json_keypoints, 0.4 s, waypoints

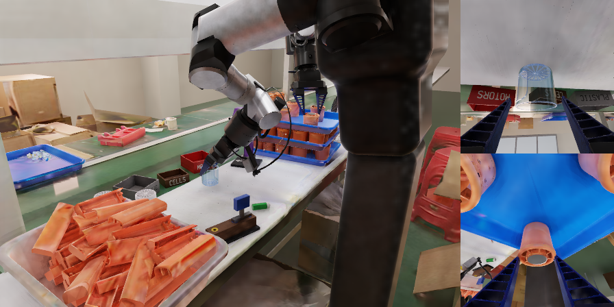R 248 -298 191, -23 24 -94, -72 -70 0, 53. L 430 52 48, 57 10 -81, -18 98 0, 79. Camera -192 761 439, 57 -75 -34, -80 -60 -1
{"right": {"points": [276.0, -327.1, 304.5, 274.4, -272.5, 191.5, 221.9, -323.6, 191.3]}, "left": {"points": [361.0, 40.0, 146.1, 420.7, 101.1, 48.2, 438.3, 3.2, 48.5]}}

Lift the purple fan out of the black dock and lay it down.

{"right": {"points": [276.0, -327.0, 304.6, 259.4, -286.9, 191.6, 236.7, -309.1, 191.5]}, "left": {"points": [331.9, 40.9, 200.6, 379.5, 90.1, 90.1, 411.2, -2.8, 107.4]}}
